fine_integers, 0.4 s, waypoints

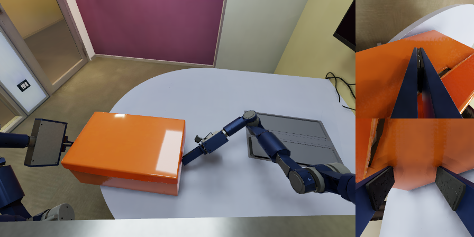R 462 -39 71, -37 83 -41, 63 -10 -77, 60. L 526 384 94, 47 -45 -76, 81 -13 57, 0. Base. Head 0 45. Camera 114 -3 668, 69 -1 -72, -2 -100 0
46236,-3903,7128,-17643,-9389,-928,5999,52600,38438,9393,19486,14746,1443,0,0,0,0,0,7831

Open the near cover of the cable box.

45776,-6690,7876,-17564,-9455,-999,6022,53248,42370,9776,19488,14721,1406,0,0,0,-6,20,7837
